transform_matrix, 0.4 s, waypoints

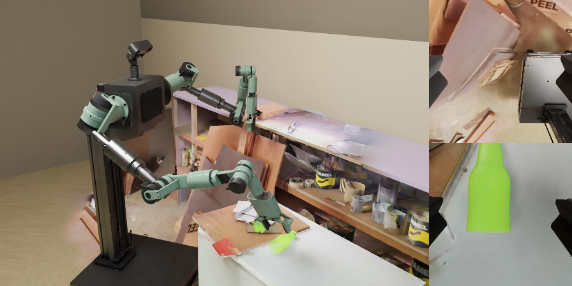R 727 -328 87, 32 37 -87, 93 -30 21, 75. L 411 446 213, 1 0 -100, 2 -100 0, 75. Camera 938 -1615 903, -32 88 -34, 94 34 0
right matrix: 0.187 0.929 0.319 0.727 0.880 -0.303 0.366 -0.328 0.436 0.212 -0.874 0.087; gripper: 0.075
left matrix: 1.000 0.025 0.005 0.411 0.025 -1.000 -0.001 0.446 0.005 0.001 -1.000 0.213; gripper: 0.075

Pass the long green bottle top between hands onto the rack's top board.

right matrix: 0.173 0.931 0.321 0.728 0.878 -0.293 0.378 -0.321 0.446 0.217 -0.869 0.069
left matrix: 1.000 0.025 0.007 0.411 0.025 -1.000 -0.002 0.446 0.007 0.002 -1.000 0.213
